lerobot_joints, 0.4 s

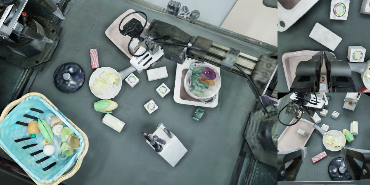R joints 2 -65 49 -1 59 3, -6 -268 256, -1 72 -70, 100 1 0, 65. L joints -9 33 -15 0 74 15, -73 -9 63, 0 3 -100, 91 -41 -1, 0. Camera 153 38 757, -16 -8 -98, -37 93 -1
{"right_j1.pos": 1.8, "right_j2.pos": -64.6, "right_j3.pos": 49.1, "right_j4.pos": -1.2, "right_j5.pos": 58.5, "right_j6.pos": 2.8, "right_grip.pos": 100, "left_j1.pos": -8.6, "left_j2.pos": 32.9, "left_j3.pos": -15.2, "left_j4.pos": -0.2, "left_j5.pos": 74.0, "left_j6.pos": 14.5, "left_grip.pos": 0}

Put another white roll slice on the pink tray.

{"right_j1.pos": 1.8, "right_j2.pos": -64.6, "right_j3.pos": 49.1, "right_j4.pos": -1.2, "right_j5.pos": 58.5, "right_j6.pos": 2.8, "right_grip.pos": 100, "left_j1.pos": -8.1, "left_j2.pos": 31.0, "left_j3.pos": -16.5, "left_j4.pos": -0.1, "left_j5.pos": 76.5, "left_j6.pos": 15.8, "left_grip.pos": 22}
